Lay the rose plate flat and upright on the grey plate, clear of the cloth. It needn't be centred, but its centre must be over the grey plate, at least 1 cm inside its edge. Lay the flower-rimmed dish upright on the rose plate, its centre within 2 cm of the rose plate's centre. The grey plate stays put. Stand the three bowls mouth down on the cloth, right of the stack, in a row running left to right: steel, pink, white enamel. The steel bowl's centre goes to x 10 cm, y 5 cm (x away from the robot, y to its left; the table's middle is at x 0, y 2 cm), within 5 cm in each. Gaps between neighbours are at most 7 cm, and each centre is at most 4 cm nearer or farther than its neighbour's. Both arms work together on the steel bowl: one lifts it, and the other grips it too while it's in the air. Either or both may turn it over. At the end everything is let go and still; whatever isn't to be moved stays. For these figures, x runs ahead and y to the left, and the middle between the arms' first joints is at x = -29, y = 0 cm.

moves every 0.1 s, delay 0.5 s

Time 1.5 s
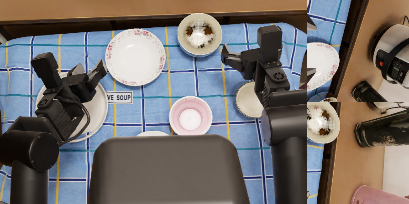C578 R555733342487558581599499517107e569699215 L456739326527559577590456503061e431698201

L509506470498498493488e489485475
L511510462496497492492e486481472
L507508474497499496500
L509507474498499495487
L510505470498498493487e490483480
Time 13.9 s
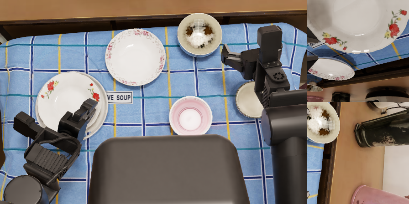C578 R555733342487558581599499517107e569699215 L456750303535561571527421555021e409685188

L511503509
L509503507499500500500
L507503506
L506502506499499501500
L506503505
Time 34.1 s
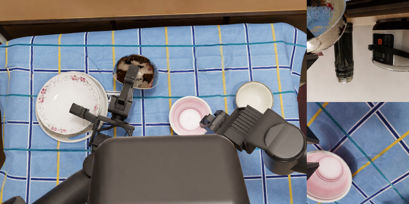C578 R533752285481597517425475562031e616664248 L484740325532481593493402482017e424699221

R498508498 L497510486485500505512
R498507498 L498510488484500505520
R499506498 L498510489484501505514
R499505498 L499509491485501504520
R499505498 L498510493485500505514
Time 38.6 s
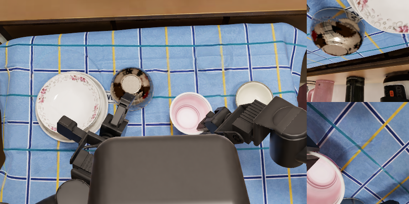C578 R529754286461592509439467572006e617663246 L482748304540544581520410539105e402689210

R495488512495509515496 L513490507509506497500
R494488511494509515496 L514489508510507497500
R494488511494508514496 L515489508510507497500
R493487511494508514496 L514490508510506497500e508505507
R492487511494509515496 L515490507509506497500
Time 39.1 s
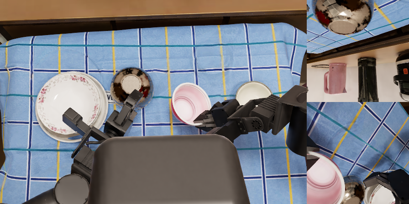C578 R525747289438578506462463584006e620660244 L488741307552527581518404521105e402689213

R492487510495509515496 L513491508509506497500
R491488509495508515496 L512489510510506497500
R491488509494508515496 L513491508510506497500
R491488510494508515496 L513491507510506497500
R492487510494508515496 L513492507509506497500
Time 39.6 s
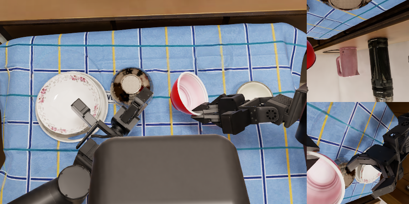C578 R522741294420559509486466593006e619661243 L496736309563509577513401502105e404691218

R492488509494509515496 L512491507509507497500
R492488508494509515496 L512492507510507497500
R491489507494508515496 L510493507510506497500
R494493505496505509496 L507496505505503498500
R495494504497504508496 L505496504504503499500
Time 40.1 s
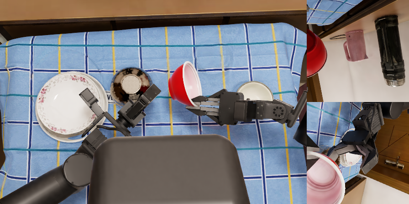C578 R518734298408536517508476597006e617666242 L502731312571492570506402483105e408693223

R496491506497505510496 L506495502506504498500
R495493504496505509496 L506495504506504498500
R496496502498503505496 L504497503503503499500
R496494503498503506496e494509493 L502499502
R496492505497504508496
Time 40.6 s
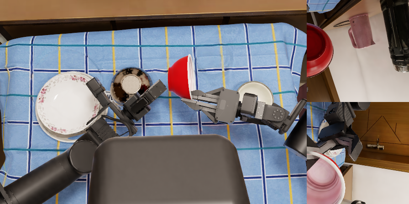C578 R515729302405516527525490596006e612673240 L507728314576479561499405469105e412695230

R496492504497505509496
R497494503498504507496
R497497501499502504496
R498498501
R499498502
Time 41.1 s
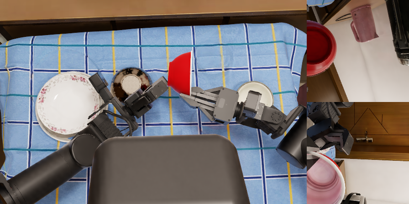C578 R513726303406505533533499594006e609677238 L508726315579474556495407463105e413695233

R500497502
R500497502
R499498501
hold
hold
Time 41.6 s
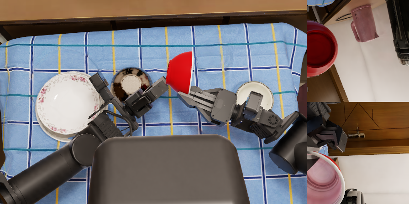C578 R512725304407498537537505593006e607680236 L509726315579474556495407463105e414695233

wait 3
L507497506
L513495512
L515493513
L512495510
L507498506
L506498505
L506498505
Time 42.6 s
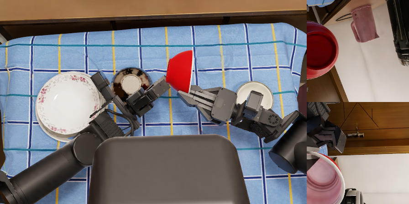C578 R512725304407498537537505593006e607680236 L510726316579474556495407464105e415695234

L506498505
L506499505
L506498505
L506498504
L504499503
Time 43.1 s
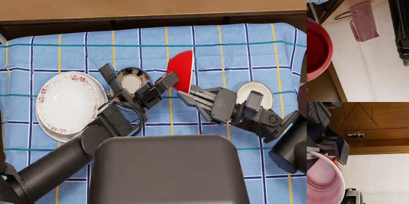C578 R512725304407498537537505593006e607680236 L515724320579474556495407463105e418696237

L502500501500500500480
L501500500500500500479
L501500500500500500482
L501500500500500500482
L501500500500500500482
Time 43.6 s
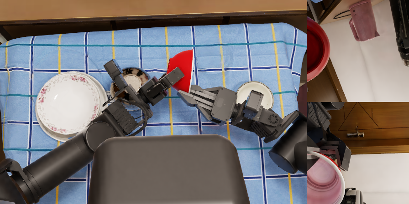C578 R512725305407498537537505593006e607680236 L518723322579474556495407463106e421696238

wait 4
R500500499500499500521
R500500499500499500521
R500500500500500500516
R502500503
R501500502
hold
hold
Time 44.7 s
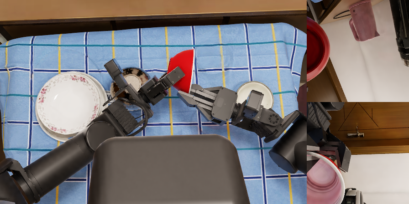C578 R512725304407498537536505593015e607680236 L518723322579474556495407463105e421696239

R512500497
R523501492
R529504490499500496500
R528506490498501493500
R523506493498501488507 L501504499502501508490
R518508494497501484507 L502509498504503515490
R517506495497501483505 L502509498506504517490
